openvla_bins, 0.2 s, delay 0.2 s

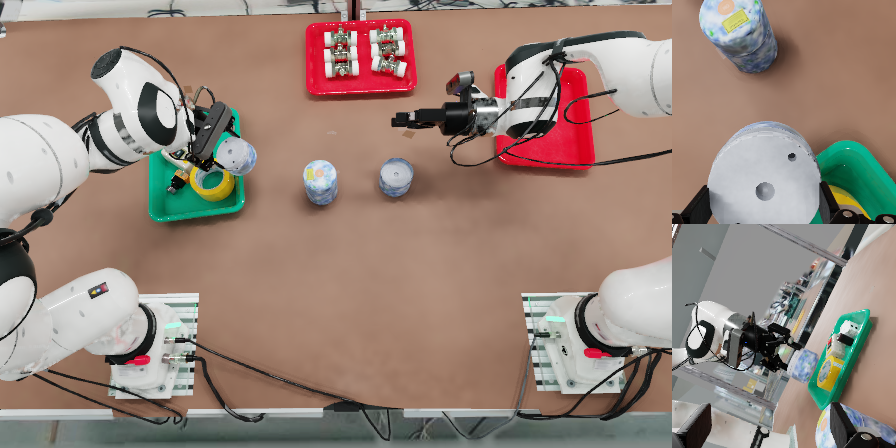R 130 -238 926, -100 1 3, 3 -12 99, 89. L -262 -177 992, 37 27 89, -43 90 -10, 81. Camera 1051, -3 -31 -95

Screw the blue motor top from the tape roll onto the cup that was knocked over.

128 128 128 128 128 128 255 165 121 121 92 152 82 115
